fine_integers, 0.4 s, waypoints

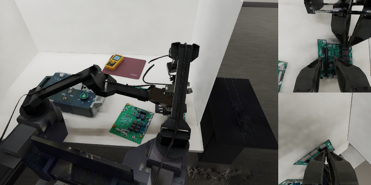R 318 -304 24, -56 -38 -73, -14 -83 54, 0. L 270 -265 18, 45 -7 -89, 15 -98 16, 24. Camera -368 -282 819, 66 20 -72, 29 -96 0
31848,-30386,2394,25016,-4098,-7234,0,27046,-26477,1828,29324,2769,6831,2435

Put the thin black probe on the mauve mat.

31833,-30381,2002,25042,-4100,-7201,0,27020,-26324,1708,29440,2881,6807,0
